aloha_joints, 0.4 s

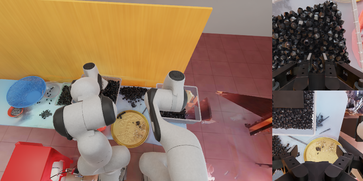R joints 0 -42 0 -154 1 112 44, 327 -150 322, 0 2 -100, -100 -1 0, 85. L joints 16 6 2 -135 0 141 83, 480 309 156, -1 0 -100, -94 34 1, 22. Camera -84 -3 1178, 52 3 -86, 7 -100 1
[0.286, 0.098, 0.032, -2.362, -0.006, 2.455, 1.454, 0.26, -0.005, -0.727, -0.005, -2.680, 0.011, 1.956, 0.769, 1.00]

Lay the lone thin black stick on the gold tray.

[0.285, 0.057, 0.023, -2.364, -0.003, 2.416, 1.463, 0.26, -0.011, -0.726, -0.015, -2.679, 0.004, 1.957, 0.757, 1.00]
